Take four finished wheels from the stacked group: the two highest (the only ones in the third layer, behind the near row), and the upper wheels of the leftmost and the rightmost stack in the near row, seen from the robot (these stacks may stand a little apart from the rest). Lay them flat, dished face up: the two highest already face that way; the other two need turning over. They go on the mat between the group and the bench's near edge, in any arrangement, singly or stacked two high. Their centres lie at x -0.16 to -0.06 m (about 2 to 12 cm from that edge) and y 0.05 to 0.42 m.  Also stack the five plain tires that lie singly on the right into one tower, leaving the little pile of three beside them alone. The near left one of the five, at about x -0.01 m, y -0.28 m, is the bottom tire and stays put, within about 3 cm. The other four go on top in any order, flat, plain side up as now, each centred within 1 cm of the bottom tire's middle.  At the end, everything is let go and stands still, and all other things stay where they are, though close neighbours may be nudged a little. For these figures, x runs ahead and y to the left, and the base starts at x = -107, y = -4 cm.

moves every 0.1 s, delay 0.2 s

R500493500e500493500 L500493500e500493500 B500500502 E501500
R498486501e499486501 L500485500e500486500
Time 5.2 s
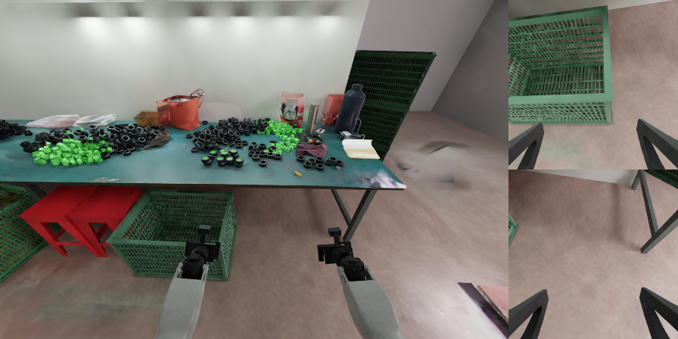C536 R581685364504561579599489503089e577654212 L444682364492561579599515498089e451654212 E500536

R498481501e499480501 L500479501e500480500
R499478501e499478501 L500478501e500478500
R499478500e499478500 L500477500e500477500
R499478500e499478500 L500477500e500478500
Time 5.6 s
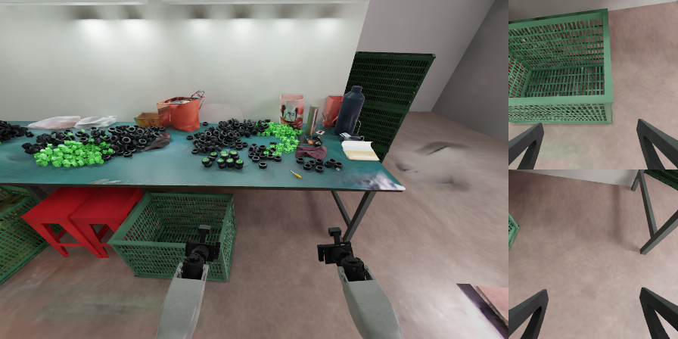C536 R582686363504561579599489503089e578655211 L446683363492561579599515498089e452655211 E500536

R500478501e500478501 L500477501e499478500
R500478501e500478501 L501477500e500477500
R500478500e499477500 L500477500e500477500
R500478500e499477500 L500477500e500477500
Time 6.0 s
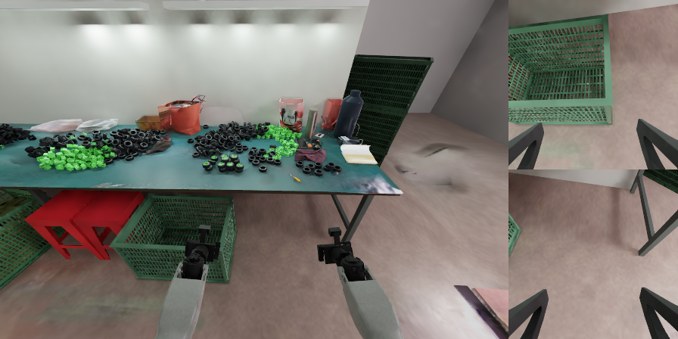C536 R583685364504561579599489503089e579654212 L447682364493561579599515498089e453654212 E500536

R499478501e499478501 L500477501e500478500
R499478501e500478501 L500477501e500478500
R499478501e500478500 L500477500e499478500
R500478500e500477500 L500477500e499477500
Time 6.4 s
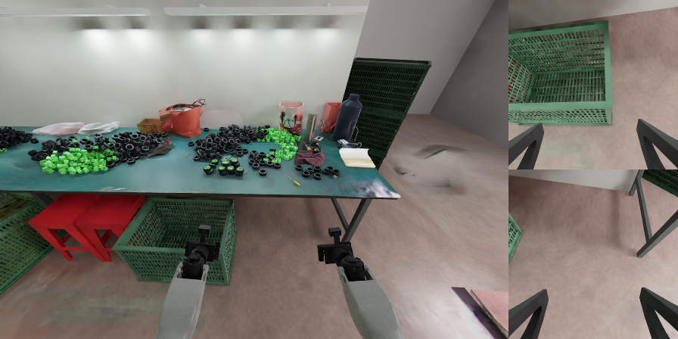C536 R583689363504561579599489503089e579658211 L447686363493561579599515498089e453658212 E500536

R500478500e499477500 L500477500e500477500
R500478500e499478500 L500477501e500477500
R499479500e500478500 L500477501e500478500
R499479500e500478501 L500477501e500478500
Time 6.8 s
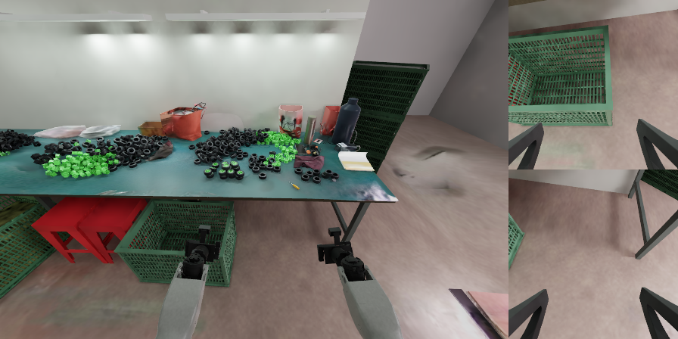C536 R587687365504561579599489504089e583657213 L451684365492561579599515498089e458656213 E500536

R500478501e500478501 L500477500e500478500
R500478501e499478501 L500477500e500478500
R499478501e499477501 L500477500e500477500
R499478500e499477500 L501478500e500477500
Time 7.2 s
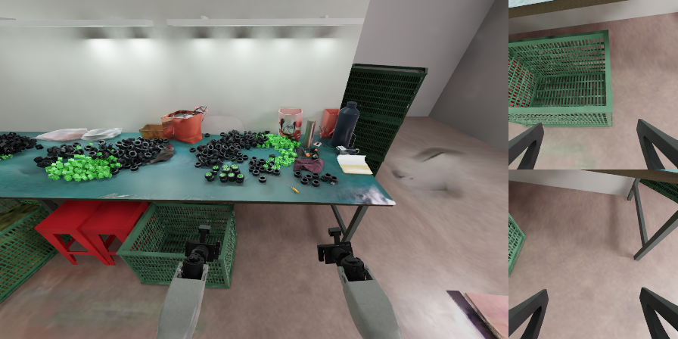C536 R583684364503561579599489504089e580654212 L447681363492561579599515499089e455654212 E500536

R500478500e500477500 L500477500e500477500
R500478500e500478500 L500477500e500478500
R500478501e500478501 L500477500e500478500
R499479501e499478501 L500477501e499478500
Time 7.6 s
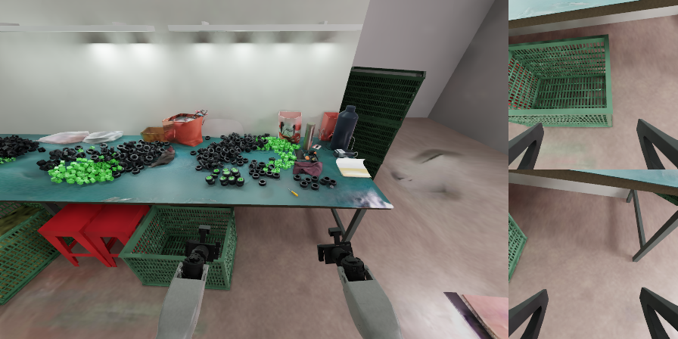C535 R581681365505561579599489502089e575650213 L445678368494561579599515497089e449650216 E500536

R499478501e499478500 L500477501e500478500
R500478500e499478500 L499477500e500477500
R500478500e500477500 L500477500e500477500
R499478500e500477500 L500478500e500477500
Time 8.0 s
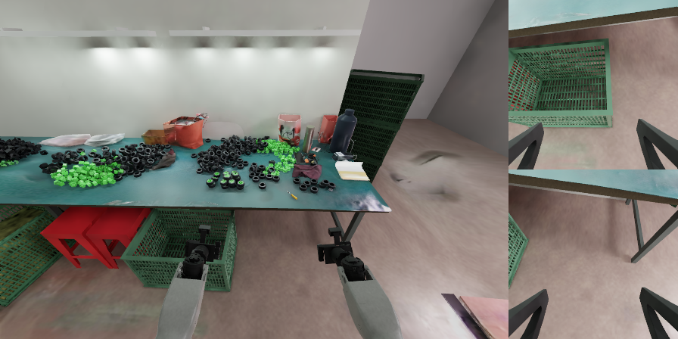C536 R583688363503561579599489504089e580658211 L446686362492561579599515499089e454658210 E500536

R500478501e500478501 L500477500e500478500
R500478501e499478501 L500477500e500478500
R500478501e499478500 L500477501e500478500
R499479500e500478500 L500478500e500477500
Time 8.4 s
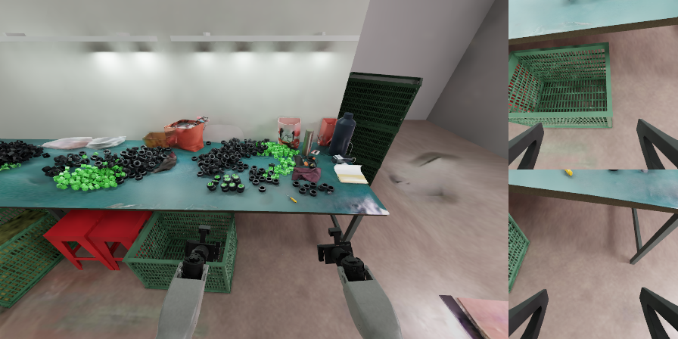C536 R583688362504561579599489504089e579657210 L447685362492561579599515498089e454657210 E500536

R499479500e500478500 L500478500e500477500
R500478500e499478500 L500478500e499477500
R500479500e499479501 L500478500e500479500
R499487500e500486500 L500485500e500486500
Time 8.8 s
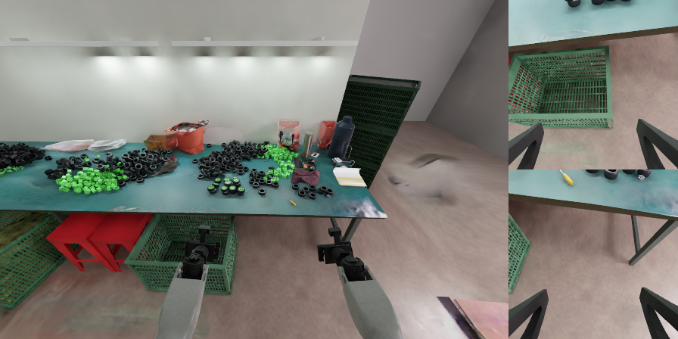C536 R580685365504561579599489503089e575655213 L443682366493561579599515498089e449655214 E500536

R499493501e500493501 L500492501e500493500
R500498501e500497501 L500497501e500497500
Re499499501 Le500498500
Re499499500 Le500499500
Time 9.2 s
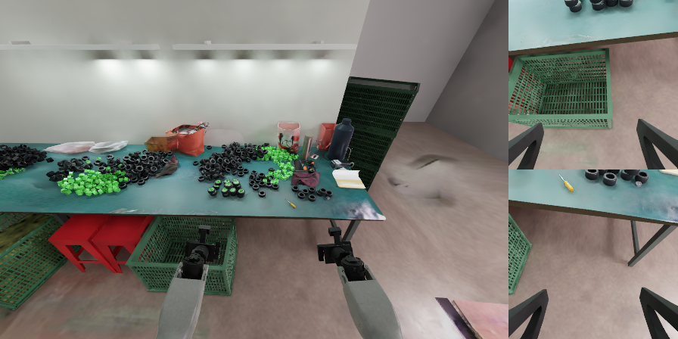C535 R582686365504561579599489503089e576656212 L445683366493561579599515497089e451656214 E500536

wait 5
B505500500
B510500500
B515500500
B518500500
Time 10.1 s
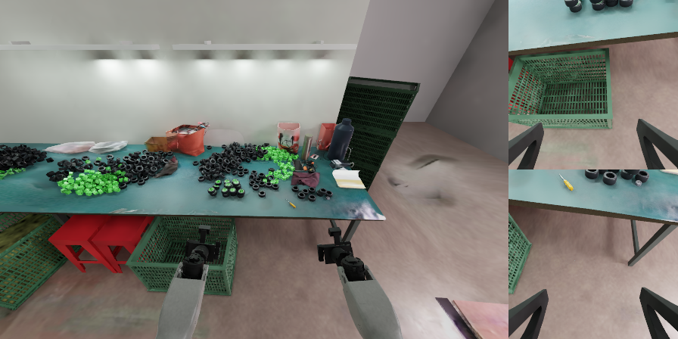C535 R582686365504561579599489503089e576656213 L445683366493561579599515497089e451656214 E500536

B520500500
B520500500
B520500500
B520500500
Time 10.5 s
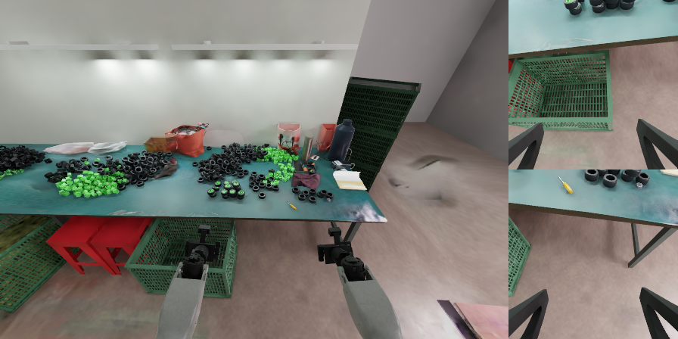C536 R583688363504561579599489503089e578658211 L446685364493561579599515498089e453658212 E500536

B520500500
B520500500
B520500500
B520500500
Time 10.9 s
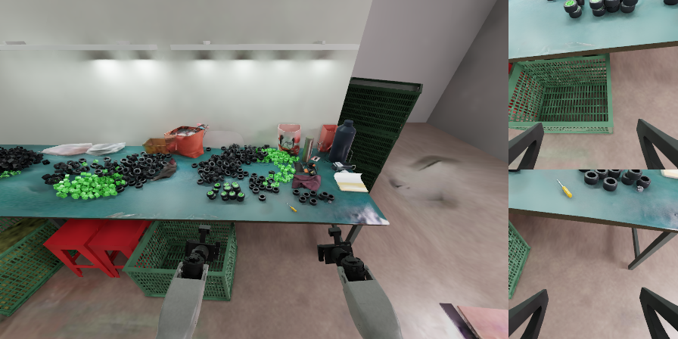C536 R584687364504561579599489503089e579656212 L447684365493561579599515498089e453656213 E500536

B520500500
B520500500
B520500500
B519500500
